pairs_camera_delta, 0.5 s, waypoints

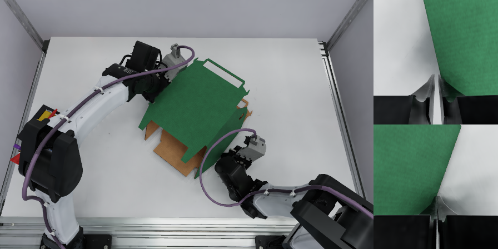R 125 101 880, 1 -56 83, 87 41 26, 0. L -100 -101 874, 33 -7 94, 62 76 -16, 0. Camera 860, 0 -42 -91

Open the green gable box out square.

R: position x=-6 y=-3 z=+0 rotation rx=-0.5 ry=-1.2 rz=-0.7 | L: position x=+2 y=+2 z=-6 rotation rx=-0.8 ry=+1.1 rz=+0.0
